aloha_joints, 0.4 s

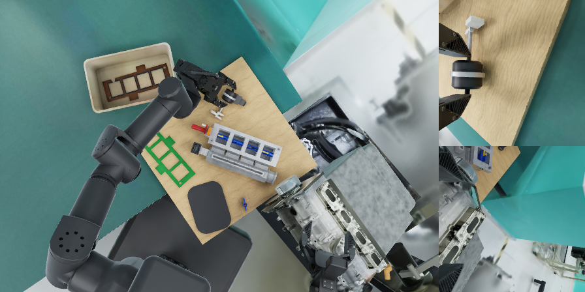R joints 25 -11 -32 -156 -2 71 41, 374 -336 271, 80 19 -57, 25 -97 2, 108. L joints -48 14 -33 -42 149 1 67, 585 132 55, 13 -45 -88, 99 -1 15, 57. Camera 356 33 1532, 4 3 -100, 50 -87 0
[-0.837, 0.238, -0.575, -0.735, 2.599, 0.019, 1.178, 0.53, 0.443, -0.194, -0.554, -2.730, -0.040, 1.237, 0.719, 1.00]

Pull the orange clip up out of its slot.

[-0.765, 0.321, -0.544, -1.000, 2.598, -0.102, 1.286, 0.53, 0.443, -0.194, -0.554, -2.730, -0.040, 1.237, 0.719, 1.00]
